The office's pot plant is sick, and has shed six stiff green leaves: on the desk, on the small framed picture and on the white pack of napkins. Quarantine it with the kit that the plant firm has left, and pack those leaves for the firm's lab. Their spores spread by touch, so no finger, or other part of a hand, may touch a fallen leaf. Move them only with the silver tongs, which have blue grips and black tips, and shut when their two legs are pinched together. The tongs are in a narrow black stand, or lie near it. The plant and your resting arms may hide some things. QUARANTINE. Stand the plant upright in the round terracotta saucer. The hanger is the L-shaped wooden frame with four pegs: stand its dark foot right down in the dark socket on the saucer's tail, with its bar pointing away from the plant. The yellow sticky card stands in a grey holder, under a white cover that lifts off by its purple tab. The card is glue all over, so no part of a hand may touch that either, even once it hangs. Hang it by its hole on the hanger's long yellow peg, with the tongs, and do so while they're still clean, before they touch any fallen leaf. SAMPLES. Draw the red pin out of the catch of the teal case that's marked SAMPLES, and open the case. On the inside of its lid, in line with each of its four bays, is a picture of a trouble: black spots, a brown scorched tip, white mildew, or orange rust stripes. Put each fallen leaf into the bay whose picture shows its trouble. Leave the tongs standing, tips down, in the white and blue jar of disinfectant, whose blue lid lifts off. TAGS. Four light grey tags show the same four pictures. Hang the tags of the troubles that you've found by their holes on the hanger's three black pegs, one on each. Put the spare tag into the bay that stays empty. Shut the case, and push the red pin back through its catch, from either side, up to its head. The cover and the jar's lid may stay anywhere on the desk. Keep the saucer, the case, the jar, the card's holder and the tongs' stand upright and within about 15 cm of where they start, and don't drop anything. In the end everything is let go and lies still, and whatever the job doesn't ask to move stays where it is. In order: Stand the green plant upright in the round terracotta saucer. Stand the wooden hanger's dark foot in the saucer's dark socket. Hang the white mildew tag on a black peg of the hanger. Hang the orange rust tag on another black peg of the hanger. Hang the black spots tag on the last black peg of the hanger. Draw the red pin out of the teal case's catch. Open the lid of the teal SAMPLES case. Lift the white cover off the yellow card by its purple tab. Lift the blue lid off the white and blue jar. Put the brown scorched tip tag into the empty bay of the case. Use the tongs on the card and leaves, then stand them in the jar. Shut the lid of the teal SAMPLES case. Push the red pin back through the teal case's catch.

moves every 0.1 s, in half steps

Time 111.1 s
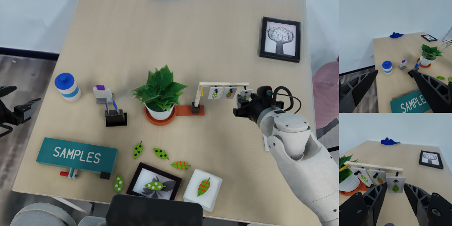C564 R559706364480560578598506521037e603673243 L403677349538557573589498455080e387670230

R499502506e507490507
R502500504
hold
hold
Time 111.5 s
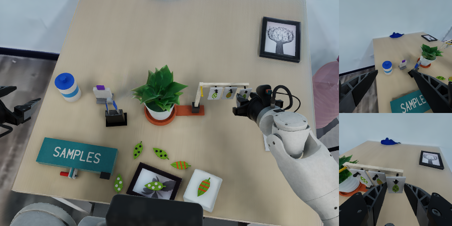C564 R559706365480560578598506521037e604672244 L403677349538557573589498455080e387670230

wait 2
R502502504
R503504508
R501504508
R499502506
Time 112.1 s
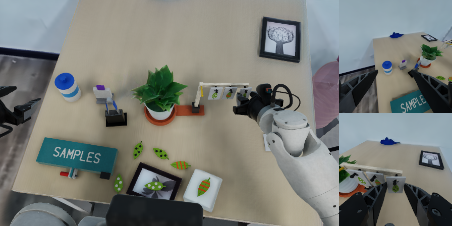C564 R559707366480560578598506521037e604672245 L403677349538557573589498455080e387670230

R498502504
Re506488503
R500502500500498500514e508486503
R502500500500498500508
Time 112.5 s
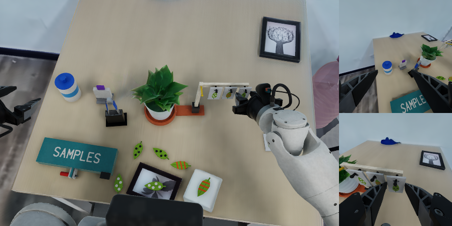C564 R559707366479560577598506521044e604671246 L403677349538557573589498455080e387670230

hold
hold
hold
hold
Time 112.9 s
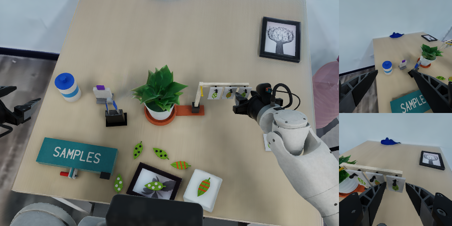C564 R559707366479560578598506521045e604671245 L403677349538557573589498455080e387670230

hold
R501498486
R502494472
R503492468
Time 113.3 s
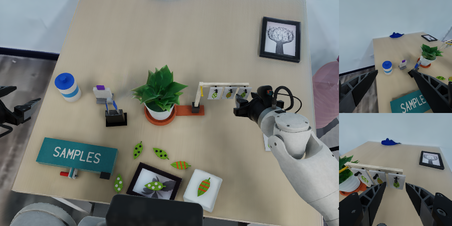C564 R559706363479559578597507521045e606669243 L403677349538557573589498455080e387670230

R506494471
R504494476
R503498484
R503498488
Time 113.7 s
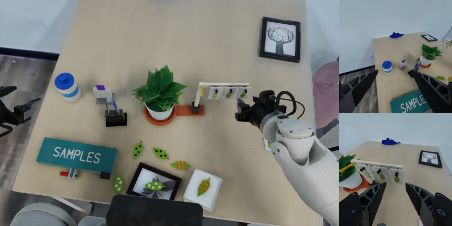C564 R560704359479560577597506521045e608665240 L403677349538557573589498455080e387670230

R503496490
R503494490
R501496488
R503494488
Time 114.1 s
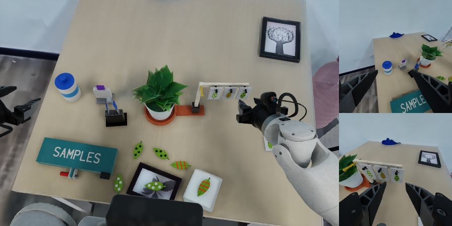C564 R560703358479560578597506521045e609663238 L403677349538557573589498455080e387670230

R503496488
R501498494
hold
hold
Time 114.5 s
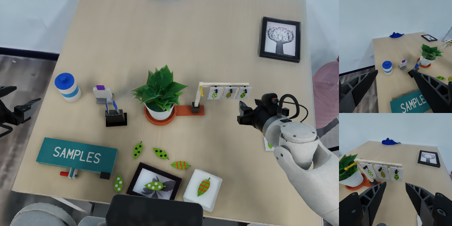C564 R560703357479560578598506521045e609662237 L403677349538557573589498455080e387670230

hold
L501510494499504506500
L505520488497510510500
L507524483495512512500
L505526484493510513500e487462483
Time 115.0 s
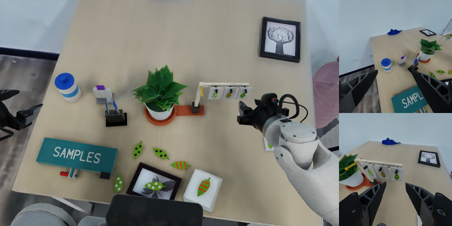C564 R560703356479560578597506521045e609662237 L403681346538561569586503449080e386667228

L505524484495512512460e485460483
L504528482493512513460
L504528482493512513460
L507524483495512512476
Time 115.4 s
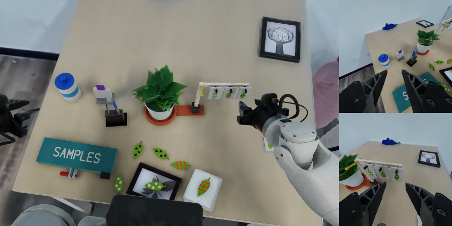C564 R560703356479560578597506521045e609662237 L404686343538567563581508442031e383661226

L505520486497510510489
L505520486497510508500
L505522486495512510500
L505524484495514512500e492474497
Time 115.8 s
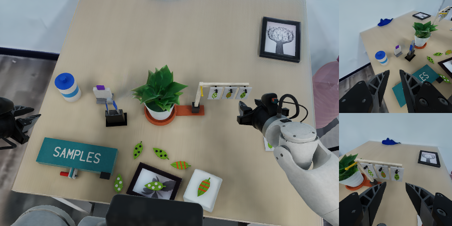C564 R560703356479560577597506521045e609662237 L405690340538572558575512435024e383658225

L507524483495514512500
L505522486495510508500
L505520486495510508500
L505524484495512510500
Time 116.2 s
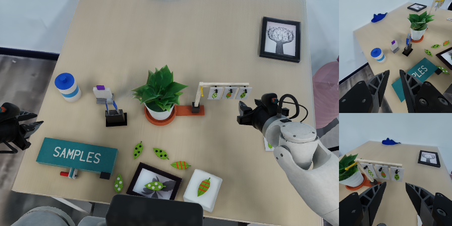C564 R560703356479560577597506521045e609662237 L406695337537576553569515429024e381655225

L507524483495514510500
L507526483495514508500
L507520485495512506500
L505522486495512508500
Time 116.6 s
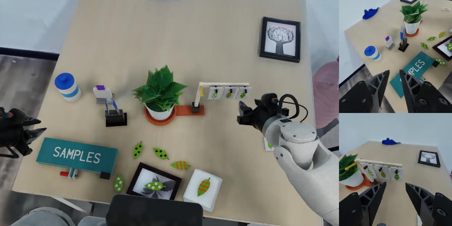C564 R560703356479560577597506521045e609662237 L407699334537580547561517423024e381652225

L505524486495514508500
L506526481495514508500
L504526482495514508500
L507522485495512506500
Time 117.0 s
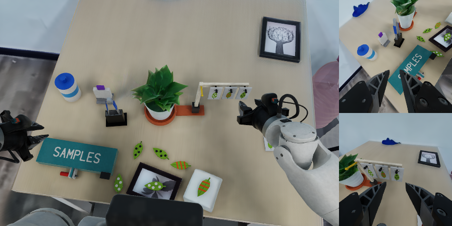C564 R560703356479560577597506521045e609662237 L408704331536584541553518417024e380650226

L507522485495512506500
L505524484495514508500
L504526482493514509500
L506526481493516509500e499504508
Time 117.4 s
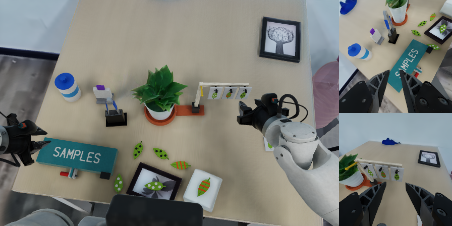C564 R560703356479560577597506521045e609662237 L408709328535588534543517411024e379649227

L507522485495512506500e501510506
L507518489496512504500
L507522485496514504500
L505526484495516506500
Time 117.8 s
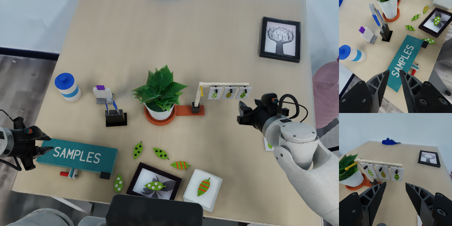C564 R560703356479560577597506521045e609662237 L410713325534590528534516407024e378649229

L504526482493516507500
L503520486494512504500
L503522486494512504500e501506506
L503524484495514506500e499506508
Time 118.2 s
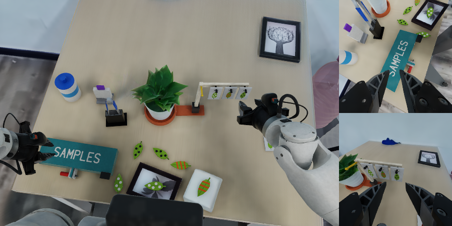C564 R560703356479560577597506521045e609662237 L410717322533592521524513404024e377648231

L507524485497514506500
L507524483495516506500
L507520485494514504500
L503520486494512502500
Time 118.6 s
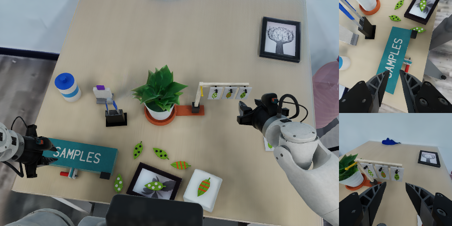C564 R560703356479560577597506521045e609662237 L411722319531594515513511402024e377647233

L502524482492514505500
L502528480492516505500
L504526482494516504500e497504512
L501522486494512504500e499506510
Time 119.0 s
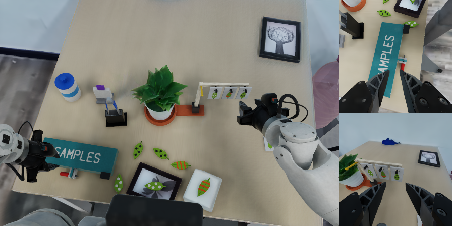C564 R560703356479560577597506521045e609662237 L412727315529595507503507400024e376646236

L505516490496512502500
L503516490496512502500
L503516490494510502500
L501516490494508502500
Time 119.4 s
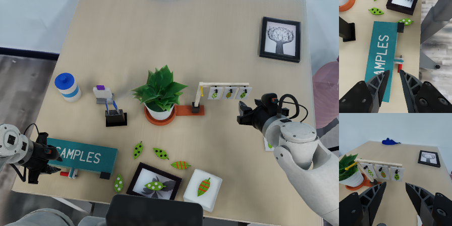C564 R560703356479560577597506521045e609662237 L413729314528596502495504400024e375646238

L501516490496508502500
L501514490496508502500
L501512490496508502500
L499512492498508502500
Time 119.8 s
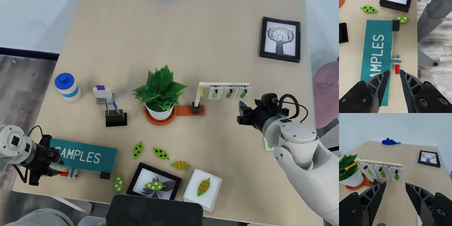C564 R560703356479560577597506521045e609662237 L413732312527596499489502401024e375645241

L499510494
L500508496
L500510496498502500500
L500512496
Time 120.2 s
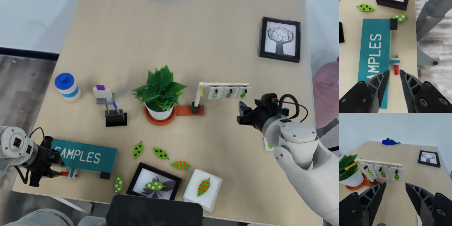C564 R560703356479560577597506521045e609662237 L413734311527596498487501401024e374645241

L500510496498502500500
L500510496
L500510498498504500500e500508504
L500510496e500508504
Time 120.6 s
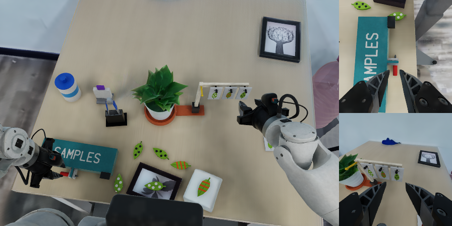C564 R560703356479560577597506521045e609662237 L414736311526596496485500401024e374645242

L500508500
L500510498
L500510498498502502500
L500508498
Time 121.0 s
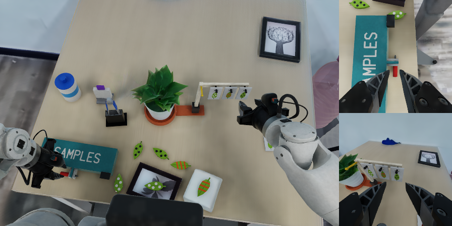C564 R560703356479560577597506521045e609662237 L414737310526596495485499401024e374645243

L498504498
hold
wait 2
L498506498
L498512498
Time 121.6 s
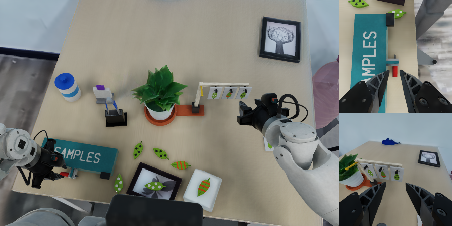C564 R560703356479560577597506521045e609662237 L414738310526597495485499401024e374645244

L498514498
L498512500
L500510500
L502510498
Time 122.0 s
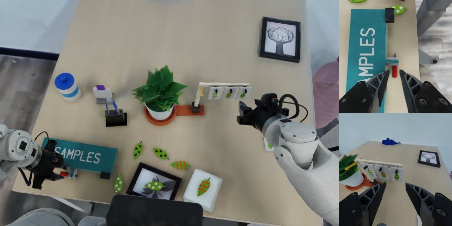C564 R560703356479560577597506521045e609662237 L413740310525597495485499401024e374645245

L502510498
L502510500
L502510500
L500508500
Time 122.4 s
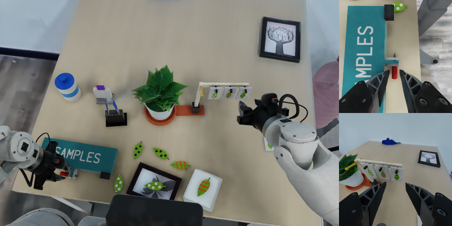C564 R560703356479560577597506521045e609662237 L413742310525597495485499401024e374644246

L500508500
L502508500
L502508500
L502508500
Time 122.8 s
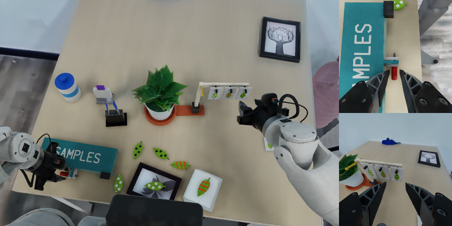C564 R560703356479560577597506521045e609662237 L413744310525597495485499401024e374644247

L502508500
L502504500
hold
L502500502502502498495
